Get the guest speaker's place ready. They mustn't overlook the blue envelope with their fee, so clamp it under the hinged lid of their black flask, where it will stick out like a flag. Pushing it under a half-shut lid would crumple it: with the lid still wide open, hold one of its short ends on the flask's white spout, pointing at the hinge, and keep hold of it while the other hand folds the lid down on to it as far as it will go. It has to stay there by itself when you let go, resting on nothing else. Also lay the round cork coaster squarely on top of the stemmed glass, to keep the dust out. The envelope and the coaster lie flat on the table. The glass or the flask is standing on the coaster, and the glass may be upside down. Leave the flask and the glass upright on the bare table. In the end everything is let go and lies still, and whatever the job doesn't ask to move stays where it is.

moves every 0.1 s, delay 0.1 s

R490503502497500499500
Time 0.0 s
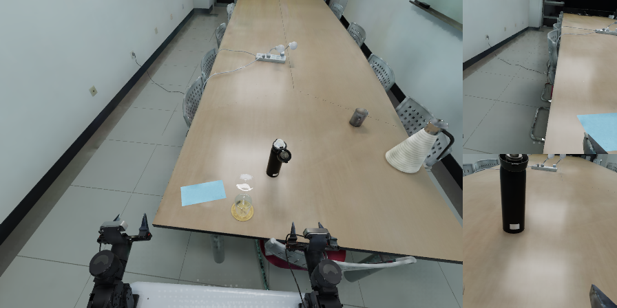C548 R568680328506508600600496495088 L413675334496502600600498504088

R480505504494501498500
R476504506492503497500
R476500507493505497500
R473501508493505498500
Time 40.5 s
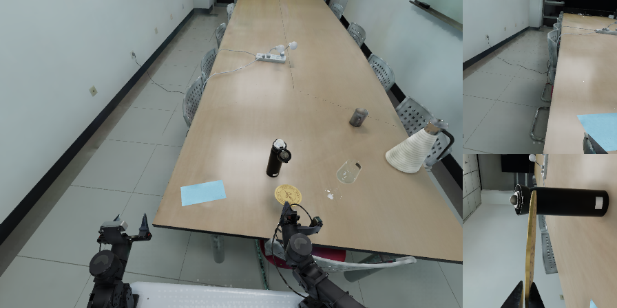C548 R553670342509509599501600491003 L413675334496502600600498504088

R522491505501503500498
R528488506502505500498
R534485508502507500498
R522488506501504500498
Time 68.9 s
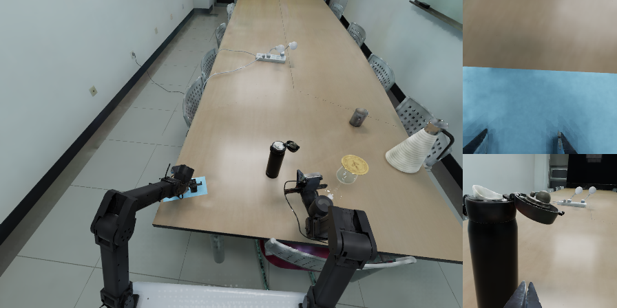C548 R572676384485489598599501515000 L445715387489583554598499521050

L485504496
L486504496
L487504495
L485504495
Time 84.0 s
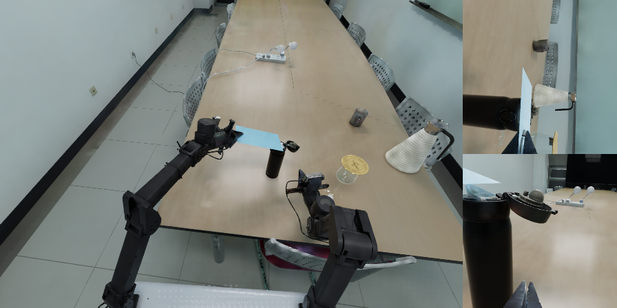C548 R574676384486489598599501514000 L513646408576528559533405503001

L501497501
L500499500
hold
hold
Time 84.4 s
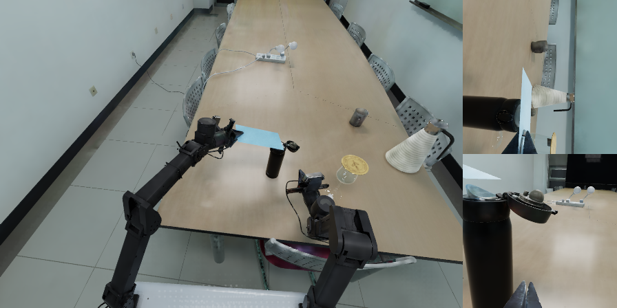C548 R574676384486489598599501514000 L514645408576527559532405502001

hold
hold
R497499514 L502502500
R494498529 L503506500501501500499
R492499537499501500500 L504509499500502500499
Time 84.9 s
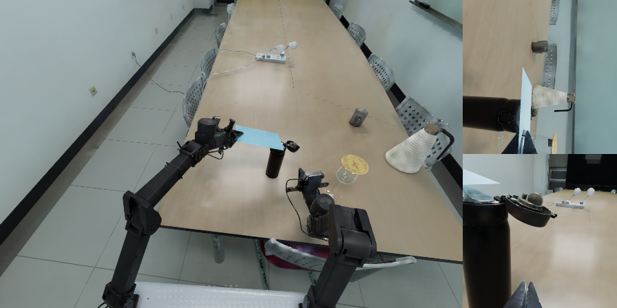C548 R574675387485488598599501515000 L514646408576527559532405502001

R495502525 L503507499
R496502523 L503505499
R496501525 L502507499
R496501525 L502508499
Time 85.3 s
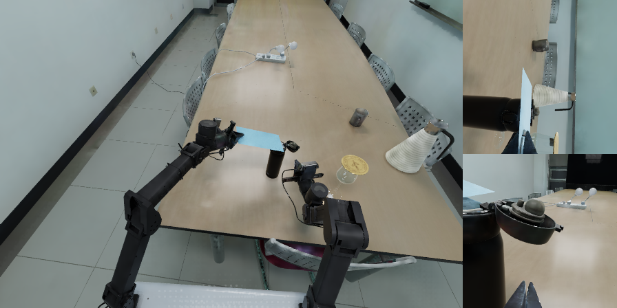C548 R572675398486488598599501515000 L514648408576527559532405502001

R497502520499502499500 L502506499
R498501516 L501503498
R498501514 L500503498
R498501511 L500503498
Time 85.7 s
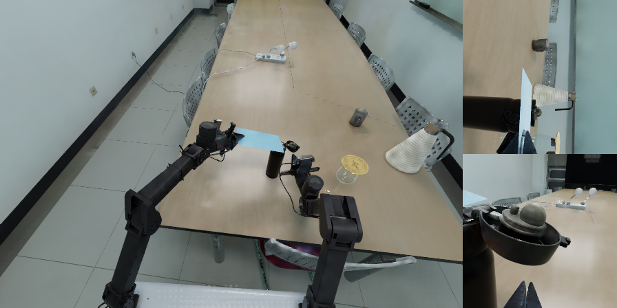C548 R571675406487488598599501514000 L515649409577526559531405501001

R499501509 L500503498
R498500508 L500502498
R499500508 L500502498
R498500508 L500503498
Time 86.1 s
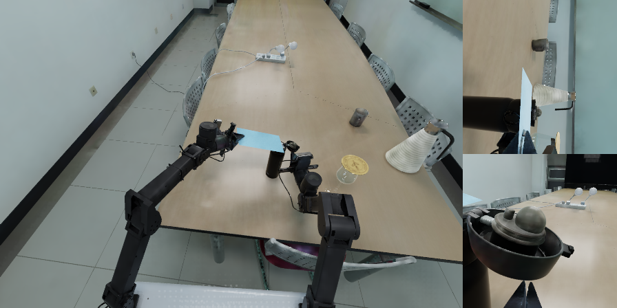C548 R570675409487489598599501513000 L515649408577526559531405501001

R499501508 L500503499
R499501505 L500502499
R500501502 L500502500
L500502500
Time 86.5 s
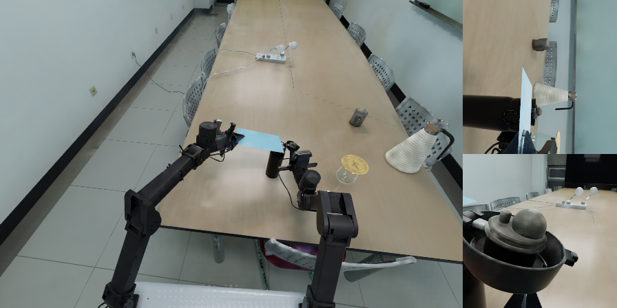C548 R570675411487489599599501513000 L515649408577526558531405502001

L500502500
L500502500
L500502500
hold
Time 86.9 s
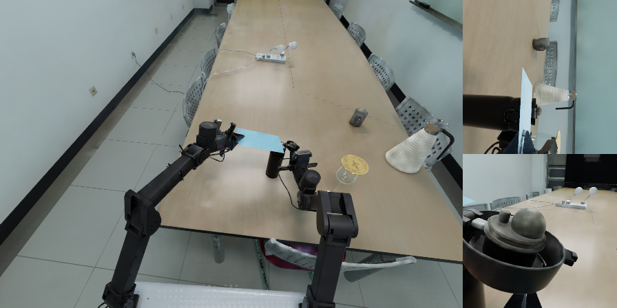C548 R570675411487489599599501513000 L515649408577527558532405501001

hold
hold
R501492500499498500500
R503484500497495499500
R505477500494492498500
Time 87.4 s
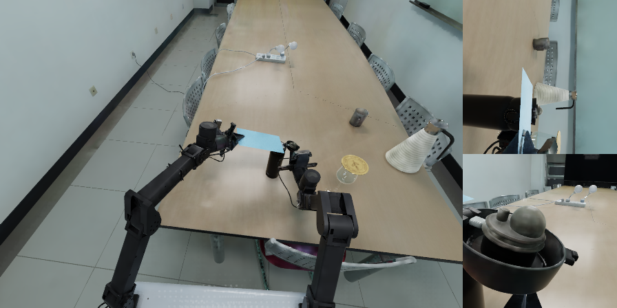C548 R570675412486491599599501514000 L515649408577527558532405502001

R507475499492491498500
R505478499489490497500
R503479498488489496500
R499479498487490496500
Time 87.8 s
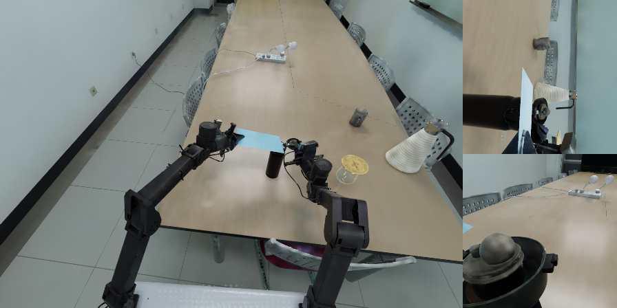C548 R573666412476502597597500524000 L515650408577527558532405502001

R496480497487491496500
R492482496487494496500
R488483495487496496500
R484484496487499495500
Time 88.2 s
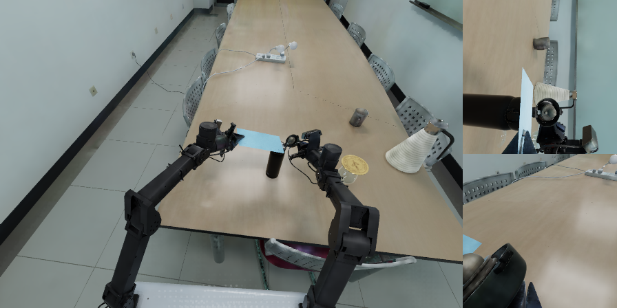C548 R572659412469518593595500532000 L515650408577527558532405502001

R482486496487501495500
R481490495487502496500
R481493495486504496500
R480497495487503496500
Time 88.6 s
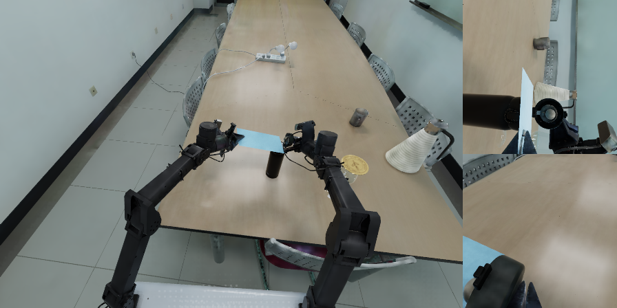C548 R566654412472535589595500530000 L515650408577527558532405502001

R480501496487502496500
R488507497490501498500
R490510497492500499500
R490508497494500499500
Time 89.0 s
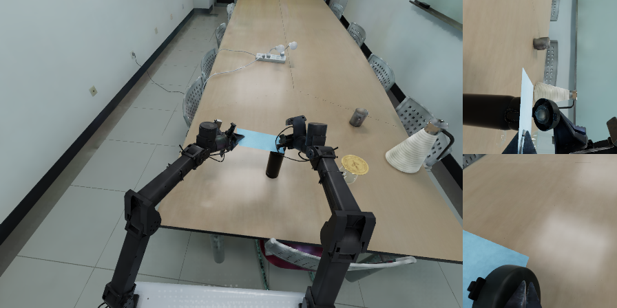C548 R559653411475547585596499528000 L515650408577527558532405502001

R490505498496500499500
R491505498
R494505499498500500500
R495506500
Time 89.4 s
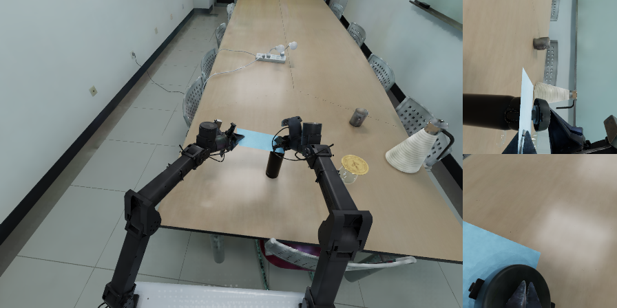C548 R556655411476551583596499528000 L515650408577527558532405502001

R495508499
R496509499
R497508499
R497507498
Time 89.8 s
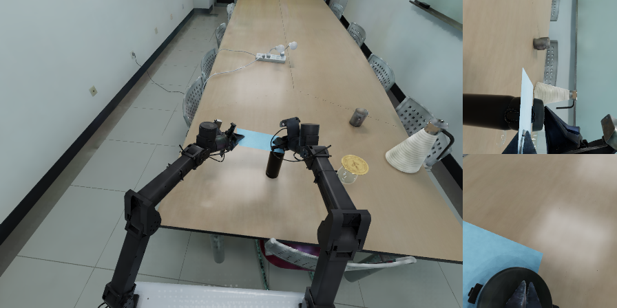C548 R555656411477550583596498528000 L515650408577527558532405502001

R497507497497499501500
R497507496497499501500
R497507496497499501500
R497507496497499501500
R497507496497499501500
R497506497497499501500
R497506497497499501500
R497506497497499501500
R497506497
R497505497
R497505497
R497505498
R497504498
R497504498
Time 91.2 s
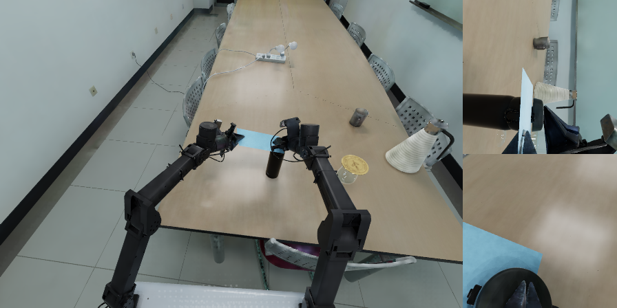C548 R555656411477550583596499527000 L515650408577527558532405502001

R497503498
R498503498
R498503499
R498503499
R498503499
R498503499
R498503499
R498503499
R498503499
R498503499
R498503499
R502494499 L500500500500500500540
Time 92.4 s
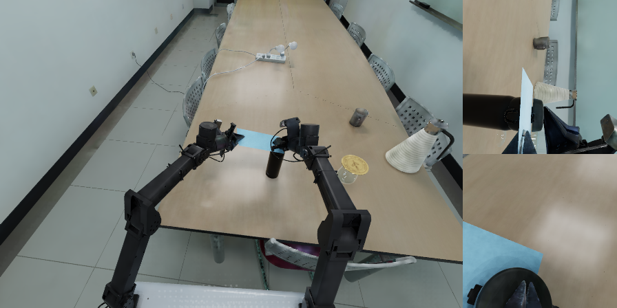C548 R555656411477551583596499527000 L515650408577527558532405502001

R505486499 L500500500500500500540
R515482489 L502497499501501499529
R527478482503504497500 L502495499502502498509
R527478484505505496500 L502495499502502498500
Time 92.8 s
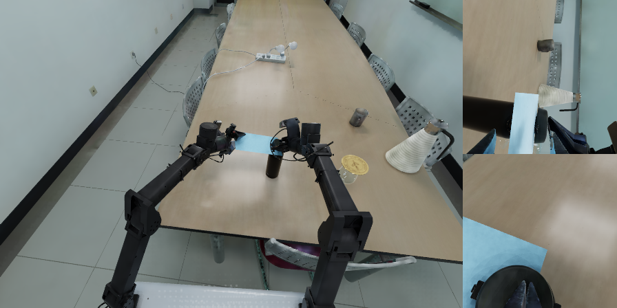C548 R554656406471556578595505532000 L514651408576529559533406503039

R527475484508504496500 L501496499
R528469482511504497500 L500496500
R528464481512504497500 L500498500
R523466494512505496500 L489495497
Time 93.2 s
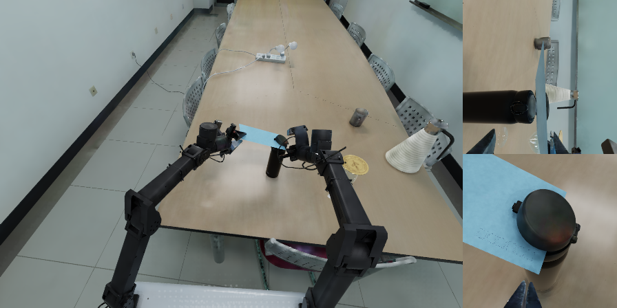C548 R559656394471559575595507532000 L515650408577527558532405501039

R516473505511504496500 L478492494
R513477511511504496500 L473487493
R513476511511504496500 L476483494
R514475512511505496500 L482487494
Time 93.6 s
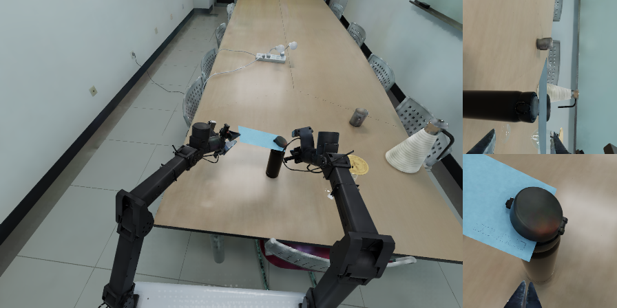C548 R561655391471559575595507532000 L508649407577528558532405502039

R514475512512505496500 L492493494
R511477511511504496500 L492494495
R507483508508502497500 L491494496
R504492504503501499500 L491493496
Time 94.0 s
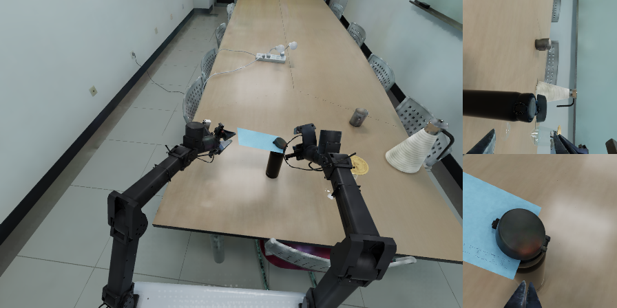C548 R563650393474554580596501529000 L504648405577527557532405502039

R502496502 L491492497
R502499501 L492493496
L493493496
L493493496
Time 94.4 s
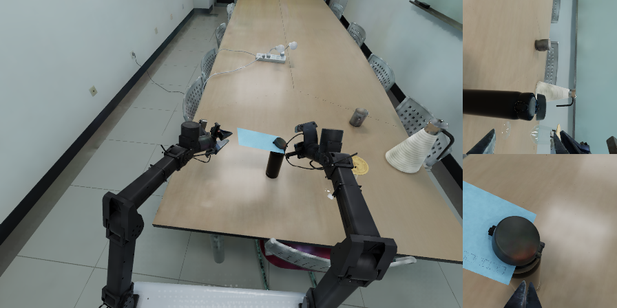C548 R564648394475553581596500529000 L500647404577527558532405502039

L495495497
L498496498
L500496499
L500496499
